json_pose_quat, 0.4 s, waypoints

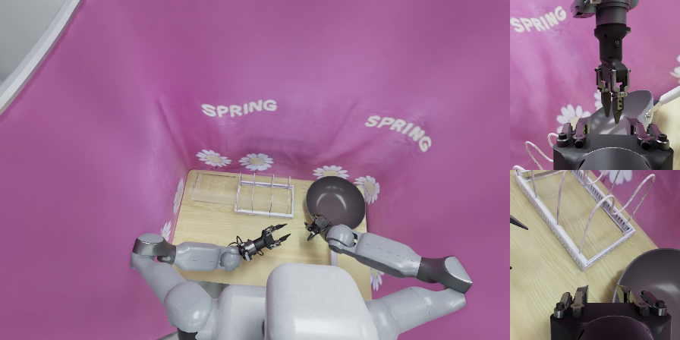R 412 -185 153, 46 21 -86, 74 -62 24, 45. L 345 -76 192, 50 -86 -5, -75 -40 -53, 51. Camera 64 57 1346, 45 3 -89, 6 -100 0
{"right": {"position": [0.412, -0.185, 0.153], "rotation": [0.008, 0.862, 0.433, 0.262], "gripper": 0.045}, "left": {"position": [0.345, -0.076, 0.192], "rotation": [0.167, 0.505, -0.521, 0.668], "gripper": 0.051}}

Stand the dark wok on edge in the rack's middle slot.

{"right": {"position": [0.400, -0.208, 0.147], "rotation": [0.061, 0.865, 0.448, 0.219], "gripper": 0.046}, "left": {"position": [0.295, -0.129, 0.163], "rotation": [0.179, 0.355, -0.595, 0.698], "gripper": 0.058}}
